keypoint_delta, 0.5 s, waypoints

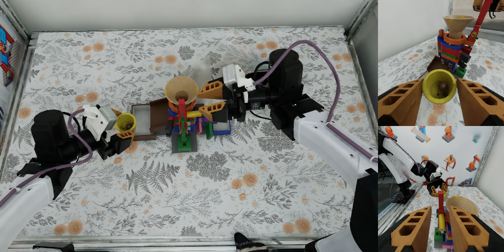R 26 588 327, -99 10 -5, -5 -1 100, 29. L -172 690 323, 72 35 60, 63 2 -78, 54. Camera 845, -1 91 42, 100 1 0

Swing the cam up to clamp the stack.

R531498499497499511503498521 L511449509490501513501506493
